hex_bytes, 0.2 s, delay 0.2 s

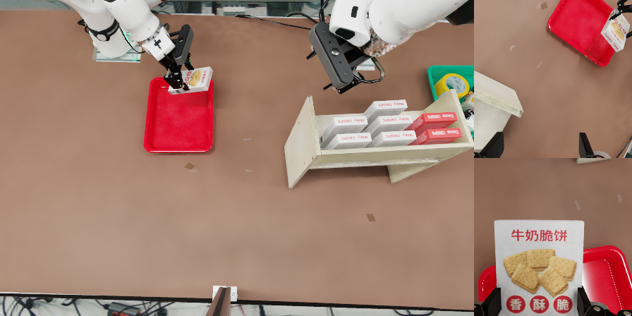R -158 834 564, 41 91 -12, -18 -4 -98, 75. L 200 582 416, -26 94 20, -48 -31 82, 80. Camera 1045, 0 95 32, 100 -1 0

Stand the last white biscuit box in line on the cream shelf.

87B82A7997DA8B28702838BC8F687877283D724198
